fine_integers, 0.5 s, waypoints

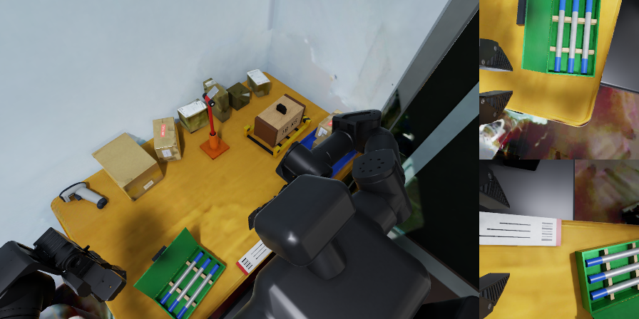R 189 -71 79, -1 41 -91, 100 2 0, 84. L 335 350 220, -8 -2 -100, -25 97 0, 27. Camera 21 188 1002, 41 -38 -83, -68 -73 0
18874,-7061,7941,-19622,-20124,-4212,8388,33541,35016,22022,3879,-30340,183,2681

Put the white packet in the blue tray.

16752,-11190,6327,-20143,-19982,-3946,8486,33534,35017,22027,3879,-30339,183,2672
